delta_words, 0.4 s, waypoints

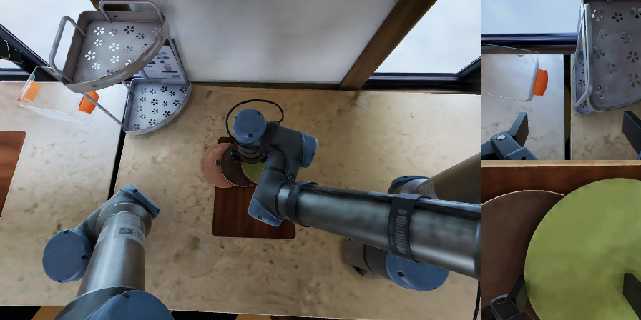R 42 740 210, 9 100 0, 100 -9 -5, 88. L -462 328 301, 0 89 46, 100 1 -1, 88. Camera 758, -1 96 29, 100 1 0

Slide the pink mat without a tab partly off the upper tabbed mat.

R right 6 tipaway 0
